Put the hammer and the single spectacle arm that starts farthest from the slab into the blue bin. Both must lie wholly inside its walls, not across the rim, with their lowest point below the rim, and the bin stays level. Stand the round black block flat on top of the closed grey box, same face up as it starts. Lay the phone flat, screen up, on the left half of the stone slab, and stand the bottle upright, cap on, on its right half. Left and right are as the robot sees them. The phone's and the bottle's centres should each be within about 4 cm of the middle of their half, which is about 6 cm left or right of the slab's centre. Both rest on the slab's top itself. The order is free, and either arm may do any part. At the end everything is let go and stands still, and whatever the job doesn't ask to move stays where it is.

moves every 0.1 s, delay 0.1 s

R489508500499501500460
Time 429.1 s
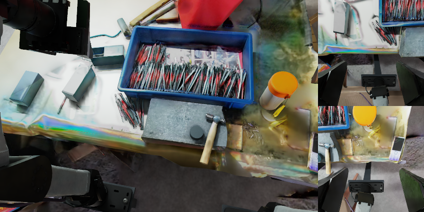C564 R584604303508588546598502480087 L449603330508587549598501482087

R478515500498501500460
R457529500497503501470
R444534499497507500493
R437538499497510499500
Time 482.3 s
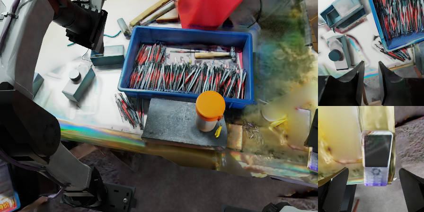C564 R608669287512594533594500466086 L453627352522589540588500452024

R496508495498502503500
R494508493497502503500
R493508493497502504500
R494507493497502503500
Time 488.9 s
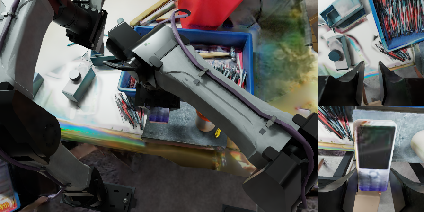C564 R495640309503595530599500489051 L453627352522589540588500452024

R498549503504505500490
R498538504505505500490
R498531504505505500490
R499521503505505500490
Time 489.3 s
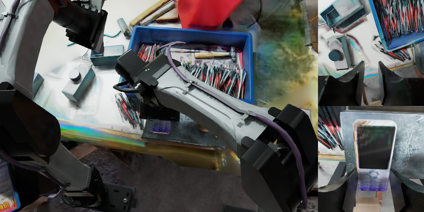C564 R495657309504595530599499488051 L453627352522589540588500452024

R501517501503504499490
R503510499502504498490
R504505497501504497490
R505503496501504497490
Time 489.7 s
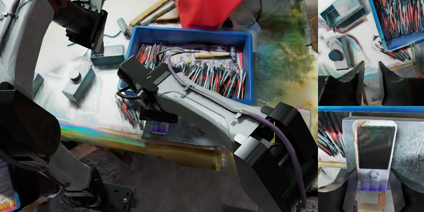C564 R493662310502594533599502488051 L453627352522589540588500452024

R507503494500504496490
R508503493499504495490
R508502493499504495490
R507502493499504496490
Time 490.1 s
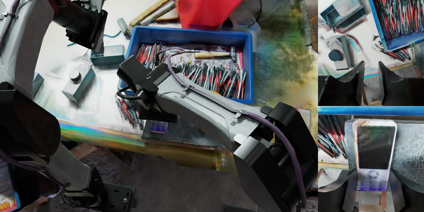C564 R493662311501594534599503487051 L453627352522589540588500452024

R507502493498503496490
R507502493498502497490
R506502495498501497490
R504501496
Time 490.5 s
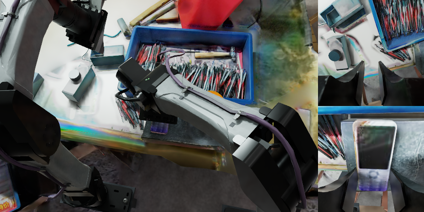C564 R494662310504594535599501484051 L453627352522589540588500452024

R502500497
R502500497
R502500497
R502500498
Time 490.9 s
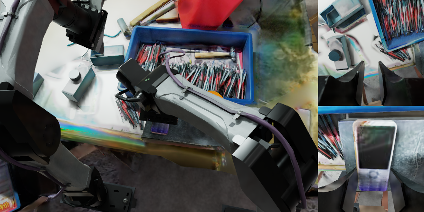C564 R494662310505594534599501483051 L453627352522589540588500452024

R502500498
R502500498
R501500498
hold
hold
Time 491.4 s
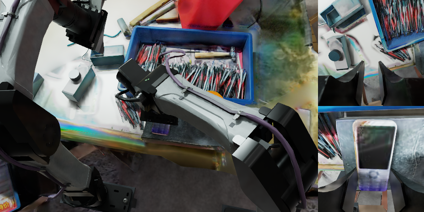C564 R494662309506594533599500483051 L453627352522589540588500452024

hold
hold
hold
R499498501500499501519
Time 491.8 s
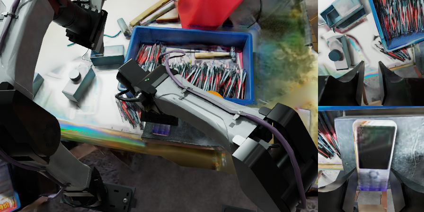C564 R495662309506594533599499483051 L453627352522589540588500452024

R499497501500499501519
R499487501500499501517
R496477504
R494454505503500503500
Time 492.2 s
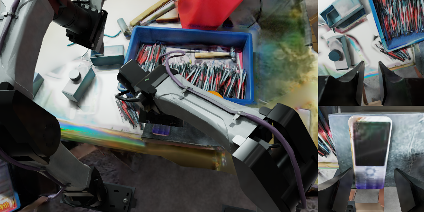C564 R496661308508595531599497484069 L453627352522589540588500452024

R494436504503500504500
R497426499503500504500
R501425492502500503500
R505436487
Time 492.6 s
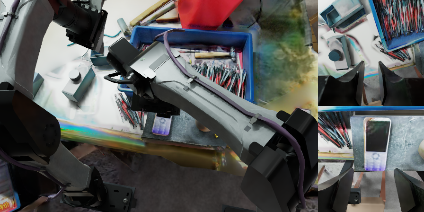C564 R493644310505594534599500485069 L453627352522589540588500452024

R506445486
R506462488
R505475492
R504490495
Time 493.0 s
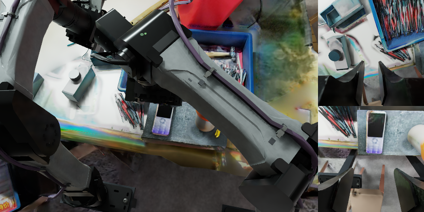C564 R494626307504594535599501487069 L453627352522589540588500452024

R501496499
R498497501501503502500
R496496504503503503500
R494495505503503504500
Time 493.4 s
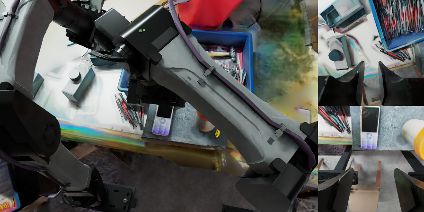C564 R496625305507595532599497487069 L453627352522589540588500452024

R494495506504503504500
R495495506503503504500
R495497505503502504500
R495497505503501503500
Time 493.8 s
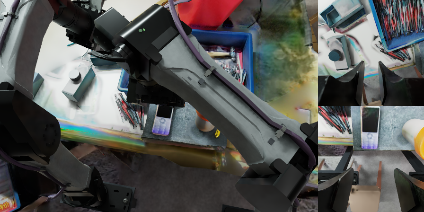C564 R496625305507594533599498486069 L453627352522589540588500452024

R497498504502501503500
R497498503
R498498503
R499498501
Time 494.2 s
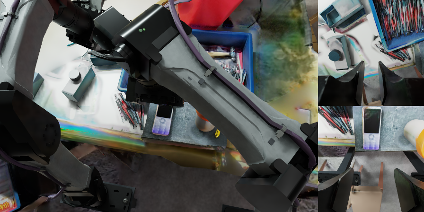C564 R495625306506594534599500484069 L453627352522589540588500452024

hold
hold
R501499499
R501499498
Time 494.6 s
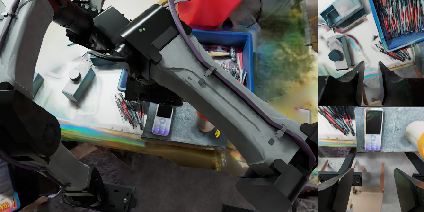C564 R494625306505594534599500484069 L453627352522589540588500452024

R501499498
R501499498
R502499498
R502499498
R501499498
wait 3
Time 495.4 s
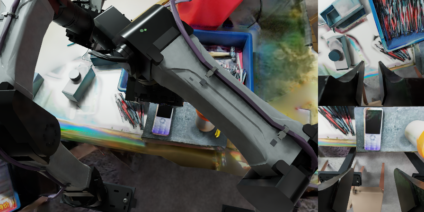C564 R495625306505594534599501484069 L453627352522589540588500452024

hold
hold
hold
hold
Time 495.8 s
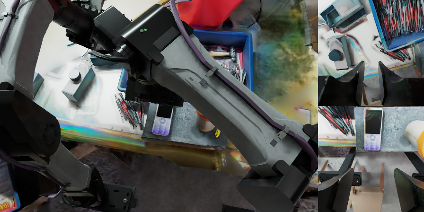C564 R495625306505594534599501484069 L453627352522589540588500452024

hold
hold
hold
hold
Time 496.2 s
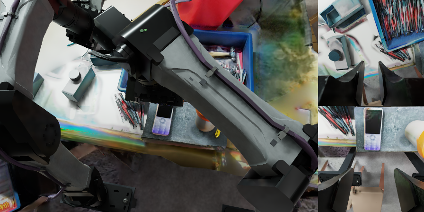C564 R495625306505594534599501484069 L453627352522589540588500452024

hold
hold
hold
hold
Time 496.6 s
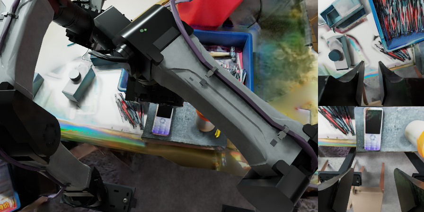C564 R495625306505594534599501484069 L453627352522589540588500452024

done
